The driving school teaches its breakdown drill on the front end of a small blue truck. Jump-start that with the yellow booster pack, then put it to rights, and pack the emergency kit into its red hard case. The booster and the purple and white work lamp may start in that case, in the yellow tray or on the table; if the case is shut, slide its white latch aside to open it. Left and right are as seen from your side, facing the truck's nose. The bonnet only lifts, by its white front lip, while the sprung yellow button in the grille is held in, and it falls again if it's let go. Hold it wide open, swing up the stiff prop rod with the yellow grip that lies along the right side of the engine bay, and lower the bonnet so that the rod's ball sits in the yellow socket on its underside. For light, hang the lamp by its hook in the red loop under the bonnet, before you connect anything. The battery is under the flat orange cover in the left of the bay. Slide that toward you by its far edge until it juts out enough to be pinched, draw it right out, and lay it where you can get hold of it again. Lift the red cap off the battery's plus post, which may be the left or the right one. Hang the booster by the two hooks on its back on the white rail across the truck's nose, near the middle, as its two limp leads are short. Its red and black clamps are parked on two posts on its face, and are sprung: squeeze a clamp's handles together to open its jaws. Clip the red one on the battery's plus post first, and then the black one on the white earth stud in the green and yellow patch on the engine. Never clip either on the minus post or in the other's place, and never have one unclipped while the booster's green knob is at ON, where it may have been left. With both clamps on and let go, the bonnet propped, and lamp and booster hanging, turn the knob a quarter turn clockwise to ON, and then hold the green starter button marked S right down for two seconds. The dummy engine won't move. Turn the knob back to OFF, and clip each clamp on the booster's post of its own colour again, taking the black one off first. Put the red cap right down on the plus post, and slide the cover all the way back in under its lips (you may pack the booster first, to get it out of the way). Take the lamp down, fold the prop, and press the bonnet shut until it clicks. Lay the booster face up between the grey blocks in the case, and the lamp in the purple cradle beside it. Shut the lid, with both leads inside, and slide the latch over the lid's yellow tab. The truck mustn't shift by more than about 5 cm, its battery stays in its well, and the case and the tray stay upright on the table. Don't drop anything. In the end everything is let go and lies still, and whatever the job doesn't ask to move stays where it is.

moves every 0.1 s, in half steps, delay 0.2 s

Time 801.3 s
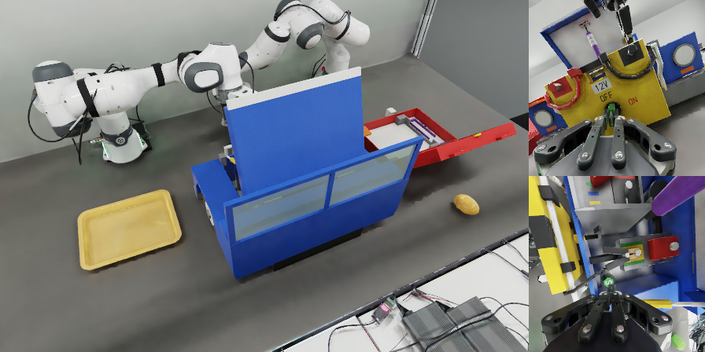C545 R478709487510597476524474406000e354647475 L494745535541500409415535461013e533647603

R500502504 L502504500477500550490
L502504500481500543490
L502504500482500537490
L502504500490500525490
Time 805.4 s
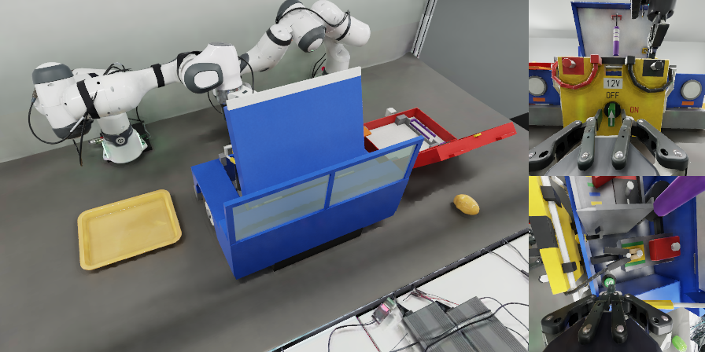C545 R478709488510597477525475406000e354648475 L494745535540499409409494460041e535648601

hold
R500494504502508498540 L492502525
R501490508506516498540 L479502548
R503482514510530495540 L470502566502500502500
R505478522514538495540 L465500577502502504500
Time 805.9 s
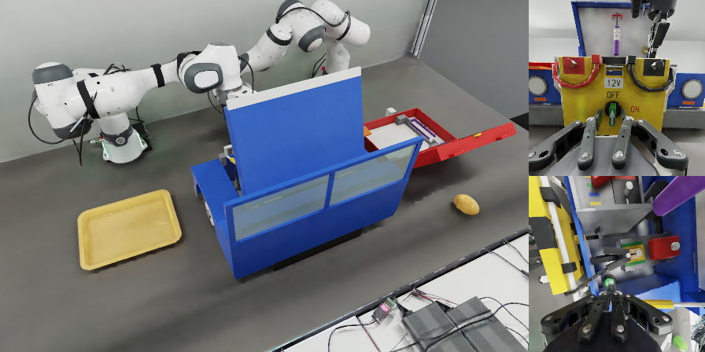C545 R478709488511597477523475406007e354648475 L494746536541500409409495459041e534648601

R510476525518546495540 L474500568511506507540
R514476527520548497540 L486502555517508513540e529476484
R520478525518550497537 L501504538527510520540e562452470
R522480525518552499525 L512506523536512526532
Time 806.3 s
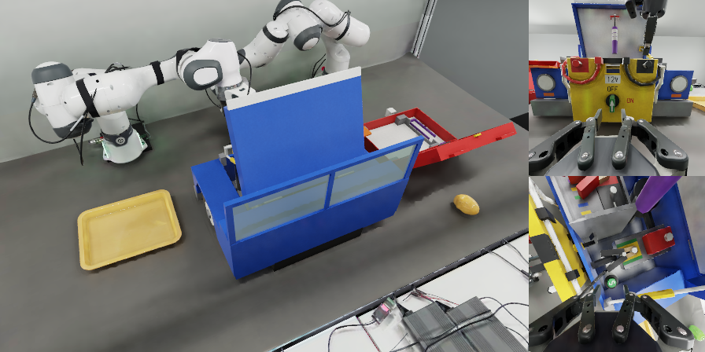C545 R478706490511597480500479402059e355648475 L488747547538506408408496462053e534646603

R524482522516552499514e538464522 L521504513542516529519
R525484518514554499500e536458526 L527498508542518529507
R527486510510554499500 L529490512542520529500
R528488504508554499500 L527486518540522527500e637412487
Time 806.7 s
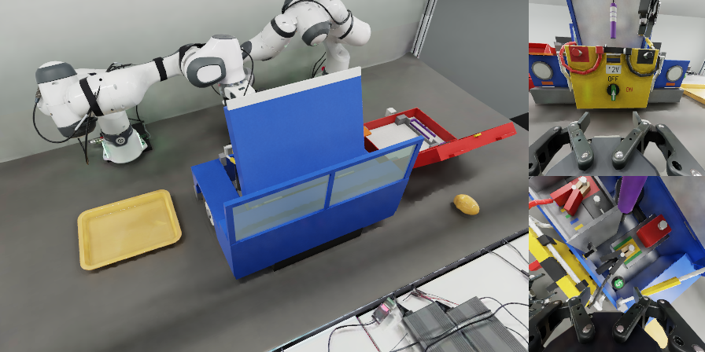C545 R480705494510598484477487404084e358647475 L488750551531526409406493466085e542639600

R530490500506554500500 L527480520540522527500e642418496
R532490498506554500500 L527478518538524526500
R534492496506556500500 L529472512538526524500
R536492494506556498500 L533466508536528524500
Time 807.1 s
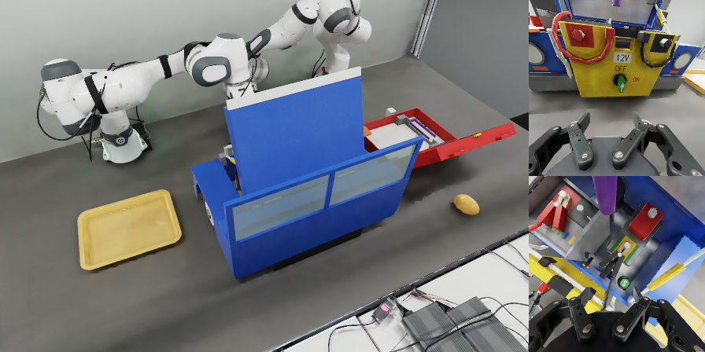C545 R483705495508599487448493415084e362646477 L494752557517556419405487472085e563625599

R535494490506556498500 L538458505534528524500
R535496488504556498500e533448538 L544450503532528522500e640438561
R535498486504556498500e533448538 L554442502531526520500e637442573
R537498481502556498500 L562436500531526520500
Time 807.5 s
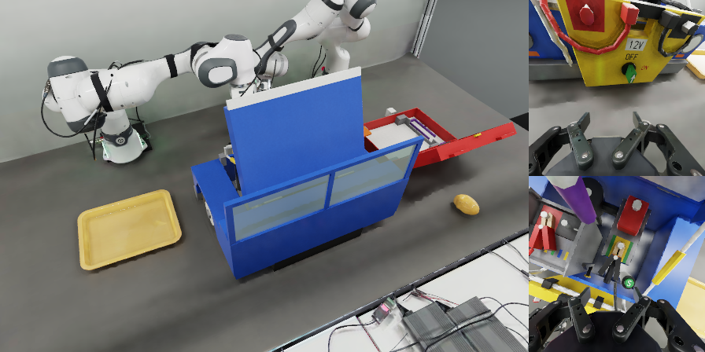C545 R487706496507599489429497430084e365645478 L500752561503574433404483478085e581616603

R531494482500546498500 L568432493529522518500
R527490484500536498500 L573428487525518514500
R521488487500526500500 L565432482519514511500
R517486489500518500500 L563428476515512507500
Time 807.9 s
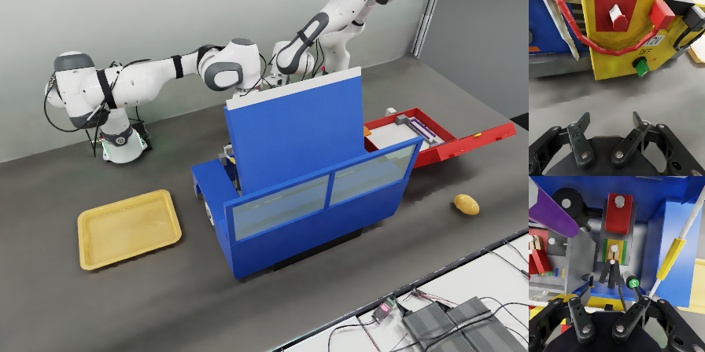C545 R490708494506599489414500449084e368643480 L511747567487587453403478486085e600609613

R513486489500510500500 L562426474512510505500
R511484491500506500500 L562420470512510505500
R509484491 L542426467507508508500
R510484493 L538416463505506512500
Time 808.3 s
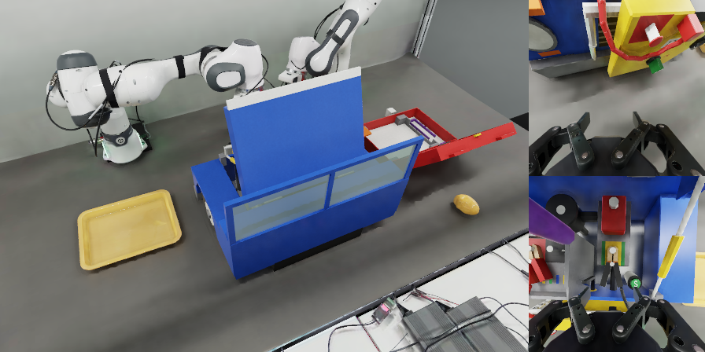C545 R491708494506599489410500456084e370642481 L524743570484593467403480489085e614607625

R507486491 L541406461505504512500
R506486494 L551394458505504512500
R504490496 L539400455501502512500
R502496498 L545394453499500512500
